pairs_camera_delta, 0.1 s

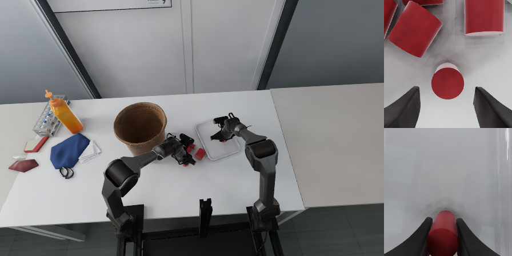R 175 58 1187, -4 35 94, 96 -23 13, 24. L -41 156 1080, 16 37 92, 83 45 -33, 54. Camera 1057, -3 -56 -83

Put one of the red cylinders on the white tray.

R: position x=+1 y=+4 z=+2 rotation rx=-0.6 ry=+0.3 rz=-0.1 grip=-24 | L: position x=-2 y=+4 z=+2 rotation rx=-0.4 ry=+0.0 rz=-0.2 grip=+1
